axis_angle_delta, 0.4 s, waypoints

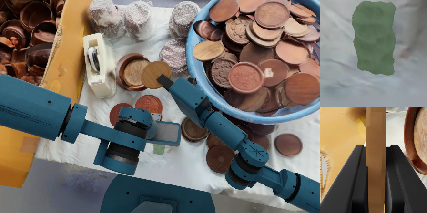R 476 -41 146, 59 76 -26, -16 -21 -97, 7. L 325 -32 81, -1 1 -100, -1 -100 -1, 72. Camera 260 -132 768, 22 14 -96, 12 -99 -12

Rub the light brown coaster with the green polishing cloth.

right position: -0.1 0.1 -0.2; rotation: -0.76 0.38 0.52 0.4; gripper: 0.0
left position: 0.3 0.1 0.0; rotation: -0.72 -0.14 0.68 0.2
